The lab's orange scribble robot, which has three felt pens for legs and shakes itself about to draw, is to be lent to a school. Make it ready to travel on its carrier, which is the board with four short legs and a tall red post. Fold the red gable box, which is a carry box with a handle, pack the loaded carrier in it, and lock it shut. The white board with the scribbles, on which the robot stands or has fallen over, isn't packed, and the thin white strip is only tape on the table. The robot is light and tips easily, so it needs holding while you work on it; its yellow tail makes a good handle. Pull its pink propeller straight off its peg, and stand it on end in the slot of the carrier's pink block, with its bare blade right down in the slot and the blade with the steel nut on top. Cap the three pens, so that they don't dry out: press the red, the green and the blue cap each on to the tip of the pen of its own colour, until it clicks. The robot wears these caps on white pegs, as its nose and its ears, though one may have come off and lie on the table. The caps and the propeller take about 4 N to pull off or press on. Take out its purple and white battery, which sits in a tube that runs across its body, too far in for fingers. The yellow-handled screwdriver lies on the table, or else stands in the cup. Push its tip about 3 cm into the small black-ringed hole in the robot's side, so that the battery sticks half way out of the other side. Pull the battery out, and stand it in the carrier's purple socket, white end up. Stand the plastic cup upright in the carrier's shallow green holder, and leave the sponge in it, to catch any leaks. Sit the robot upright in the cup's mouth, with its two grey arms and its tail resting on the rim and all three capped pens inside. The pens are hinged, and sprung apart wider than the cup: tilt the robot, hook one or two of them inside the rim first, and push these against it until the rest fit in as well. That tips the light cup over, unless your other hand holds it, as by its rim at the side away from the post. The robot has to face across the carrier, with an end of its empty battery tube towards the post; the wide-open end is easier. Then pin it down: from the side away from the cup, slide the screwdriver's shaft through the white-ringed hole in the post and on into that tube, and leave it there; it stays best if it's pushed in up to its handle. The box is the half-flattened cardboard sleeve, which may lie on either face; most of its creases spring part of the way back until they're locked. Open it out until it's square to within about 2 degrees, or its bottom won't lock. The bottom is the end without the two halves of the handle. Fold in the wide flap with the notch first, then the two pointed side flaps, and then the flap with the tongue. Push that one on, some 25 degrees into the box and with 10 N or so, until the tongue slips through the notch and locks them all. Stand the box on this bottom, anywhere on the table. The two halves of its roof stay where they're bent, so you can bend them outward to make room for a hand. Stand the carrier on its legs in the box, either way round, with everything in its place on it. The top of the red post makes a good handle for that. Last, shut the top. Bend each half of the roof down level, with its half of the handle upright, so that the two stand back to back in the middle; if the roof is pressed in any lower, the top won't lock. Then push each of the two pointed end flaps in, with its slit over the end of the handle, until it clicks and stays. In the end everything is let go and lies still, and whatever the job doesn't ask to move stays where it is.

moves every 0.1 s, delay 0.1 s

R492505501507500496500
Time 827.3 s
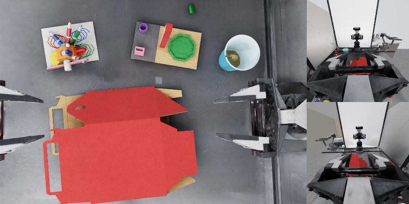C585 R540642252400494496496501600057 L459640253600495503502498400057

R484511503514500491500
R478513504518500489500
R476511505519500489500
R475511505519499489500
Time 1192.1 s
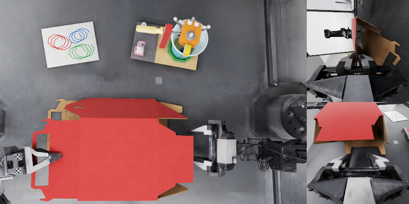C585 R535714234413549502502500600056 L456691230598516508484599499003

R485504499 L500502503
R488504499 L500502503
R488504499 L500502504
R487504501 L500502504
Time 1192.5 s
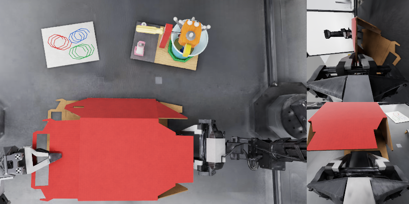C585 R529715234413549501501501600056 L456691230598516508484599499003

R489503501 L500502504
R489503500 L500502503
R490503500 L500502503
R490503501 L500502503
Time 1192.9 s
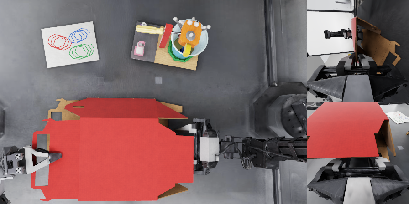C585 R526716235413549501502501600056 L456691230598516508484599499003

R492503500 L500502503
R494502500 L500502503
R496501499 L500502503
R498501499 L500502503
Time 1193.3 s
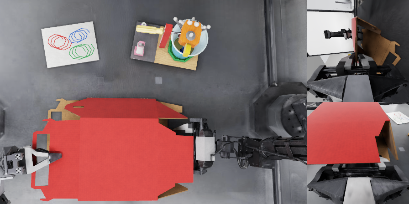C585 R524716235413549501502501600056 L456691230598516508484599499003

R498501499 L500502503
R498501499 L500502503
R498501499 L500501503
R498501499 L500501502
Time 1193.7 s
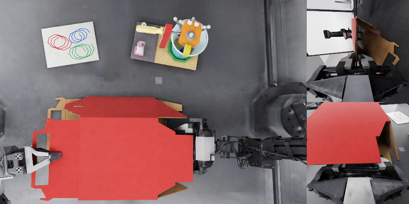C585 R524716235413550501502501600056 L456692230598516508484599499003

R498501499
R498501499 L500501502
R498501499 L500501502
R498501499
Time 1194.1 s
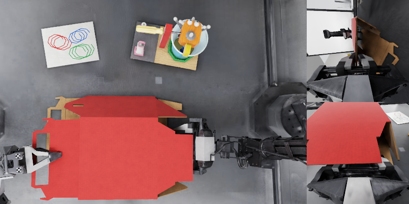C585 R523716235413550501502501600056 L456692230598517509483599499003

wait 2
R498502503
R497502505501499501500
R497503508
R498502506
R499504504
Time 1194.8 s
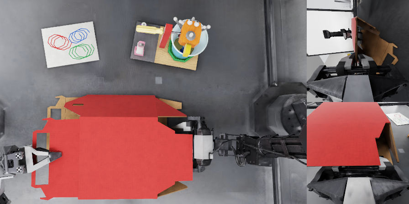C585 R522717236413549501501499600056 L456692231598517509483599499003

R499506502
R500506502
R500504502
R501504502
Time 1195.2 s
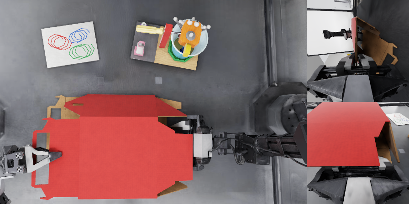C585 R522718237412548500500499600056 L456692231598517509483599499003

R501504502
R501504502
R501503502
R501503502
R502504502
R502504502
R502504502
R502504502
R502507502
R501506501
R501505502
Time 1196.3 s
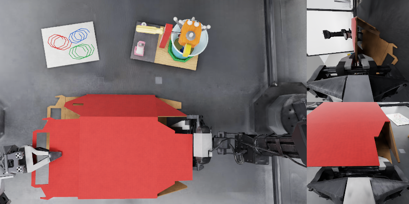C585 R522718237412547500500500600056 L456692231598517509483599500003

R502505501
R502516502
R502520502
R504520502500500497500
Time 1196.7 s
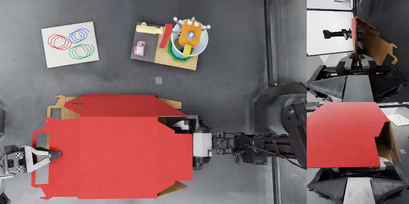C585 R520718237410544500501501600056 L456692231598517509483599500003

R507520502501500494500
R509520503501500493500
R510520503501500492500
R510520503501500492500
